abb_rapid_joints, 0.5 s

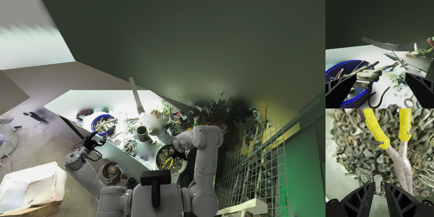R joints 46 -84 -80 -119 56 0 22, 328 -169 48, 0 0 -100, 82 58 0, 16. L joints 83 -70 -138 -104 8 39 -76, 463 426 212, 90 -33 -27, -34 -94 1, 90. Camera -84 -28 1147, 64 -2 -77, -4 -100 -1
T_ROB_R: MoveAbsJ [46.0,-83.8,-80.0,-118.5,56.0,-0.4,22.4], vmax, fine, tool0;
T_ROB_R: g_MoveTo 15.7;
T_ROB_L: MoveAbsJ [83.2,-70.2,-137.6,-104.4,7.9,39.0,-75.8], vmax, fine, tool0;
T_ROB_L: g_MoveTo 89.8;

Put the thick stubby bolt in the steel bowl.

T_ROB_R: MoveAbsJ [52.3,-83.4,-79.0,-119.0,57.4,-2.6,27.9], vmax, fine, tool0;
T_ROB_R: g_MoveTo 60.1;
